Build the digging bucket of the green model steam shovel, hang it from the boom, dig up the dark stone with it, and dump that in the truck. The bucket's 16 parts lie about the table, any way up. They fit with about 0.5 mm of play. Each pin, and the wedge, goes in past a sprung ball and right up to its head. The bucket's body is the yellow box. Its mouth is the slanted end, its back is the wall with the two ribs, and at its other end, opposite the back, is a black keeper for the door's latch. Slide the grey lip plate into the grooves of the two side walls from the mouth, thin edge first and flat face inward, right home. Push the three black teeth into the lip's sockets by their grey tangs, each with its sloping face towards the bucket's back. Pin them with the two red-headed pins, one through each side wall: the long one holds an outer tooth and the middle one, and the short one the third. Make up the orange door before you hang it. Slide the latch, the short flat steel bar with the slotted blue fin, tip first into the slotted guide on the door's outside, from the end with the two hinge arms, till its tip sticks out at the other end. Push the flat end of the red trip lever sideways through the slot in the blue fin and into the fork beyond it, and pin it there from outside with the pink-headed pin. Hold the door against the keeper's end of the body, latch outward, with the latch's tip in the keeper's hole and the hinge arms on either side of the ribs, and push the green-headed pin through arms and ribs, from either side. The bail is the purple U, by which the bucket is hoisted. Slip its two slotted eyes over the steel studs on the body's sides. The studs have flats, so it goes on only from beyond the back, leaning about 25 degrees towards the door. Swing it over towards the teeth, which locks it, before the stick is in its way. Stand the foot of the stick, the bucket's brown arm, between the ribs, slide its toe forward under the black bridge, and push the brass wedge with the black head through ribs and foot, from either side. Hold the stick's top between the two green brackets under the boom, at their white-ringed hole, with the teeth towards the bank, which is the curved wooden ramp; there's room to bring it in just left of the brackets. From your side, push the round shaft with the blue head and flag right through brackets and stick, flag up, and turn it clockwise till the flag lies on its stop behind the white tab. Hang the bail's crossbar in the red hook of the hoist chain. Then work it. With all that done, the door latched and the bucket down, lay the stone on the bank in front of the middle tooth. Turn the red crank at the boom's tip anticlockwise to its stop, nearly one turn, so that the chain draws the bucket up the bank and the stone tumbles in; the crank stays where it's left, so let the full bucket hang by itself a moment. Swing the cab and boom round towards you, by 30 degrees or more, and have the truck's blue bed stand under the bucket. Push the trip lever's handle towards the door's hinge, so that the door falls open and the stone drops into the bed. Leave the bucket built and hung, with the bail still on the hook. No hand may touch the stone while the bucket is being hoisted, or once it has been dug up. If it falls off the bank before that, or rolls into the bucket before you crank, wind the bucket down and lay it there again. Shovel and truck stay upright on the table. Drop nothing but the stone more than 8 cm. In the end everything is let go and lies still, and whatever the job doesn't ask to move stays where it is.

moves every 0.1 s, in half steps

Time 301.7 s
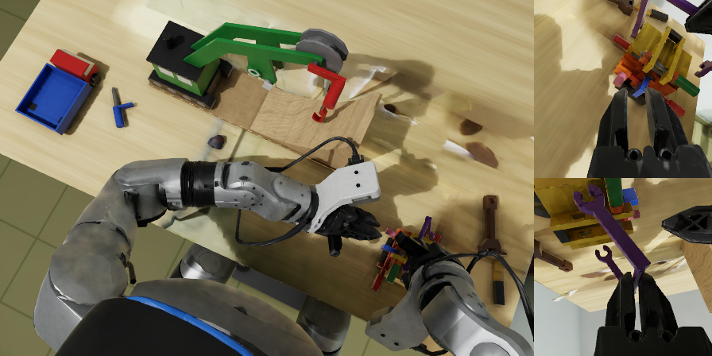C577 R556649263513586550416482552005e565592201 L543660267587545479502455411015e460635279

R512496504 L507490501
R512496504 L507490501
R512496504 L507490501
R512496504 L507492501
R512496504 L507494501
